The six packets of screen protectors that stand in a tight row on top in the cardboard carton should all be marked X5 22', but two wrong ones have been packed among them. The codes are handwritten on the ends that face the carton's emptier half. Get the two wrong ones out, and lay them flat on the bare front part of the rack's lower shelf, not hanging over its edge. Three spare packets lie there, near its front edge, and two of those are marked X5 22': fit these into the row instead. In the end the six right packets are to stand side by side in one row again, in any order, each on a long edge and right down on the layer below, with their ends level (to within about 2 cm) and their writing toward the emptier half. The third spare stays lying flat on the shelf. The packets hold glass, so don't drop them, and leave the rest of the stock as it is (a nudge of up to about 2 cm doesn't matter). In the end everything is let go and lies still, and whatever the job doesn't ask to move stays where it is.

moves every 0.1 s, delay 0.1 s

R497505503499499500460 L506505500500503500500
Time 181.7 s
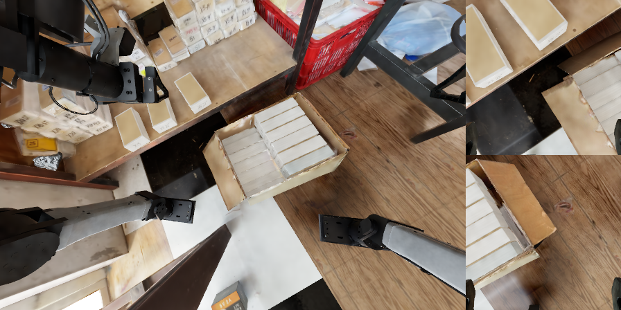C570 R591567298504589545600501490098 L435568316504589545600500491098

R494510506498497500460 L513510500500505500500
R489520512495495501460 L523520499499510500486
R485528518493493501460 L532525498500514500486
R484533522493493501460 L535526499501516500492
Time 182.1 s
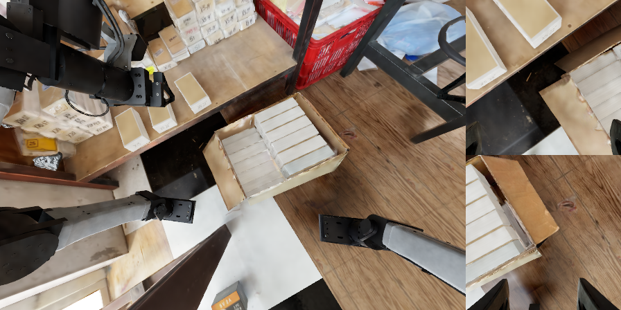C570 R588571300501591541600501495030 L441574316506591542599501484084

R484534523493493501471 L537524500502517499500
R484533522494493501486 L537521501504518499500
R484532523494493500500 L538521501503518498500
R488525518495495500500 L531516501503515498500
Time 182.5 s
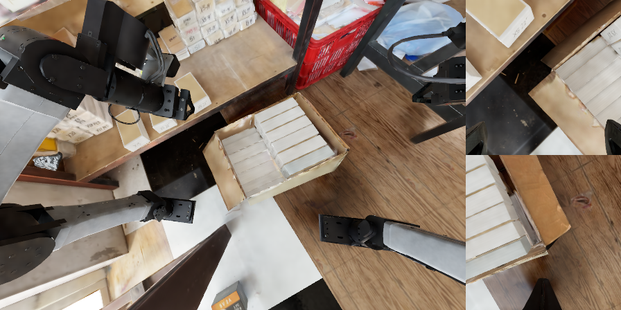C570 R582582307495594533600503504000 L451584315511591540595502468084

R487526518495495500500 L531517502502515498500
R487528518494494500500 L534522501501516499500
R483533519493493500500 L539528500500518500500
R486529516493494500500 L532524500500515500500
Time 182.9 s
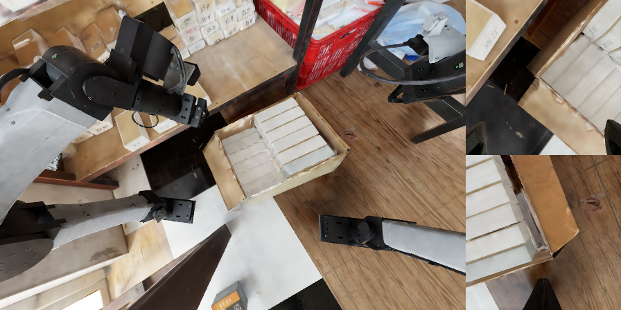C570 R578590313493596528599505511000 L461590315517591539589502455084

R486529515493494501500 L532523501500515499500
R485529516493493501500 L534523501501516499500
R482532518493491501500 L539528499500519499500
R485526515494492501500 L533525498500516499500
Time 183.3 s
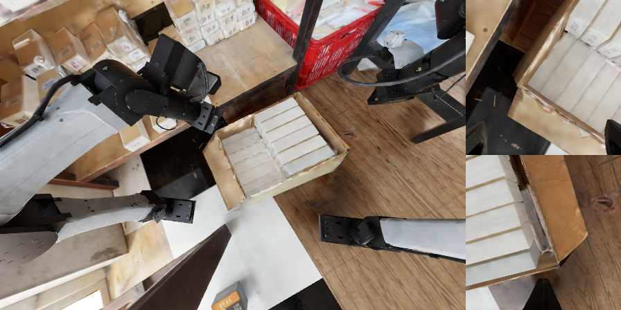C570 R574600318491598519599506516000 L470598315522591536582502443084

R484523517495492501500 L532524499500516499500
R483522519496491501500 L534524499500517499500
R479525523495490502500 L539528498500519499500
R482521518495491502500 L532525497499516500500
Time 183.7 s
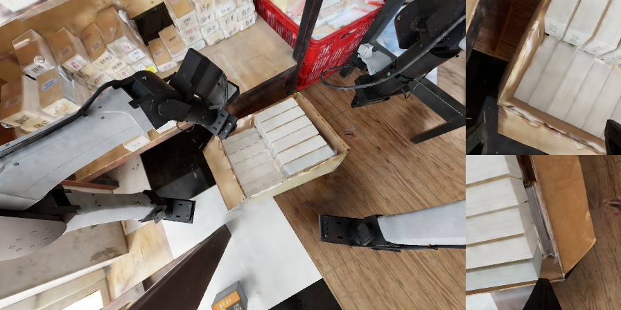C570 R570609323490599512597508523000 L479606315527591532573502432084

R482522517495491503500 L532525497499516499500
R481522517495491503500 L534525497500517499500
R477526519493490504500 L539529496500519499500
R479523515493491504500 L533524496499516499500
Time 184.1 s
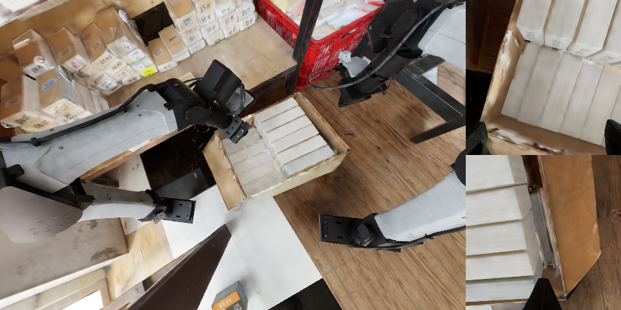C570 R566617329489599506595509529000 L488614314530591527563502422084

R480524512493492504500 L533524497500516499500
R481524510493492504500 L535523498500517498500
R481526511493492503500 L539524498500518498500
R483521506493493503500 L533516498500515497500
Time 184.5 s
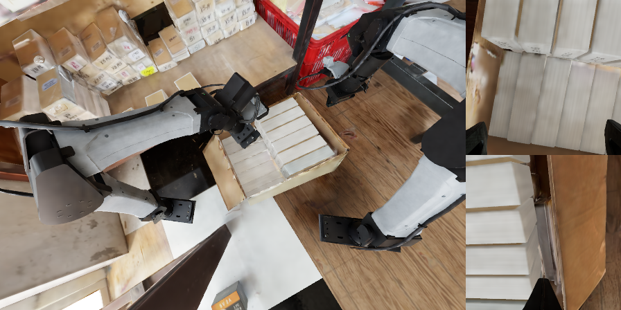C570 R562625335487599501593512535000 L496624313531593520552501414084

R486521500494494503500 L527512500501512496500
R490518498495496503500 L521510501502509496500
R491518498496497503500 L519513501501508497500
R491520498495497503500 L517515499500507498500
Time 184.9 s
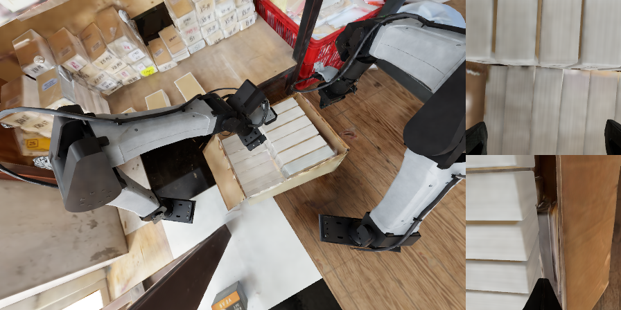C570 R561630337487599498592513538000 L501629313534592519545502411084

R491518497495497503500 L514512497500507498500
R491516495495497503500 L511510497500505498500
R491513495496498503500 L509509497500505498500
R492512495497498503500 L506512495499504499500
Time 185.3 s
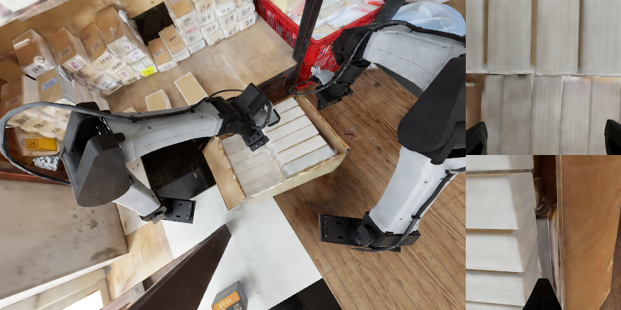C570 R560633338487599497591513538000 L504631314536591520543502410084

R493515494496498503500 L504516494498504500500
R493517491495498502500 L502517492497504501500
R493516490494498502500 L502515492497504501500
R493516489494498502500 L501513492497503501500
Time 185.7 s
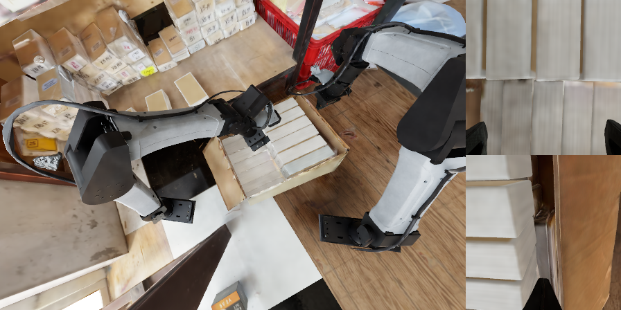C570 R560635339486599499591513539000 L504634315536591520543502410084

R493514489494498502500 L501511492498503500500
R494513489494498502500 L501510492498503500500
R494512488494498502500 L501510492497503501500
R494512488494498502500 L502508493498503501500
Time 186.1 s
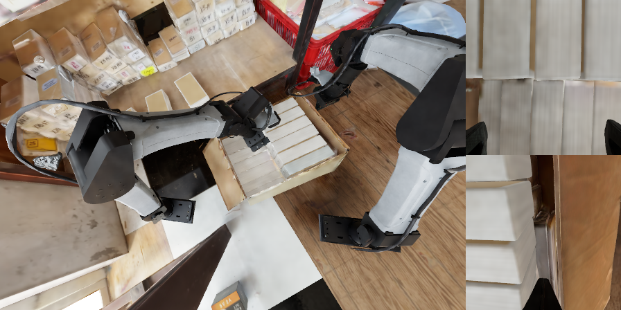C570 R560635339486599499591513539000 L504635314537591520543502410084

R494511488494498502500 L502507493498503501500
R494510488494498502500 L502507493498503500500
R494509489494498502500 L501506493498503500500
R496506491495499502500 L500505495
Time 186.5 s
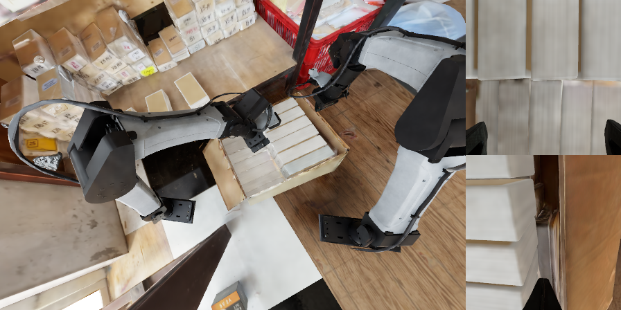C570 R559637338485599497591515539000 L505636313537591518541502409084

R498503493496500501500 L500503497
R500500494 L500502498
R501499495
R501499497
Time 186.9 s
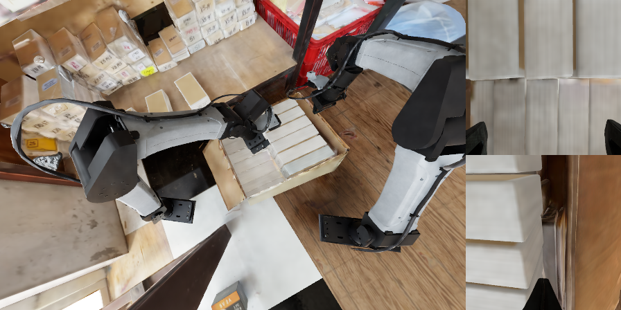C570 R558638337484599494590517540000 L505637313537591517540501408084

R501499498
hold
hold
hold
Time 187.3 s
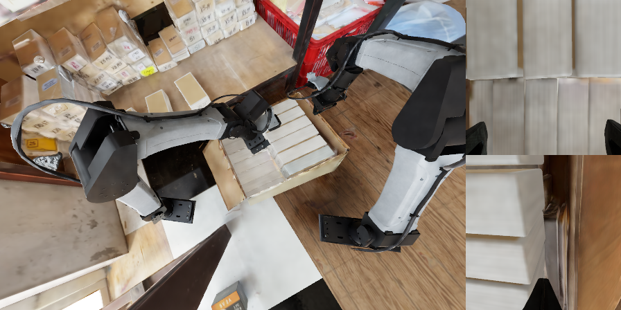C570 R558638336484599493590517539000 L505637312537591517540501408084

R501499502
R501499502
R501499502
hold
R501499502
hold
R500501503502500500500
R500504504
R500510504
R500516503
R499523502
R499526501502501500500
R495526500503501500500
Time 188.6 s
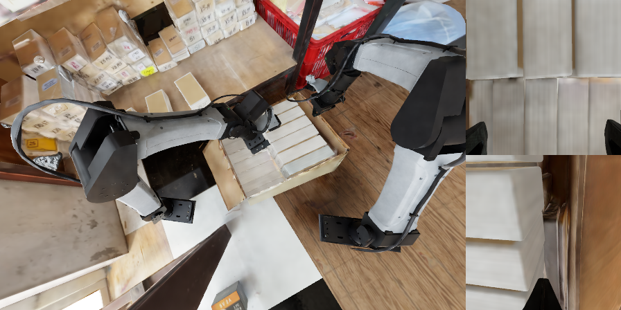C570 R558643335484598492590518539000 L505637312537591517540501408084

R491523500504502500500
R483518497503501500500
R476514495
R470509493503500500500
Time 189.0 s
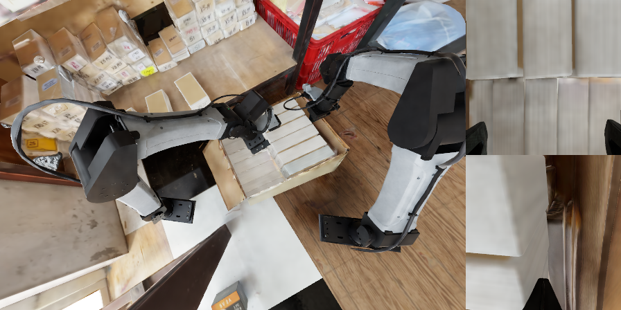C570 R555649332485598491591517539000 L505637312537591517540501408084

R466506490503500501500
R473501494504501501500
R475497496504501501500
R477493496504502501500
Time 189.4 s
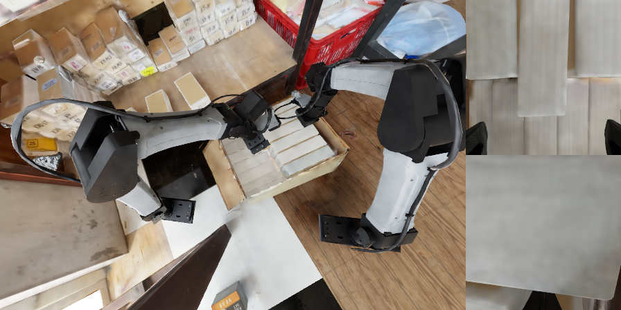C570 R547653329486598490590517540000 L505637312537591517540501408084

R477491495504502502500
R478491496504501502500
R480489496504501502500
R483488497504501502500
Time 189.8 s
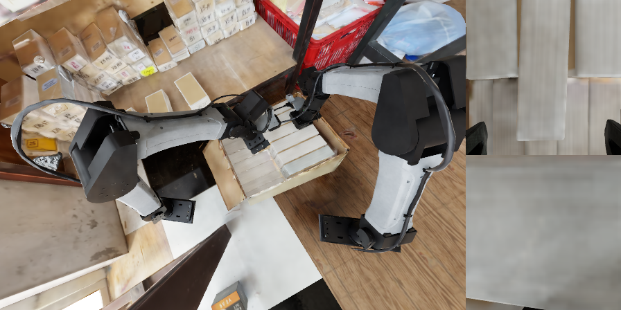C570 R542654327486598490590517539000 L505637312537591517540501408084

R484487498504501502500
R485487498505501502500
R484487497505501502500
R486486498505501502500
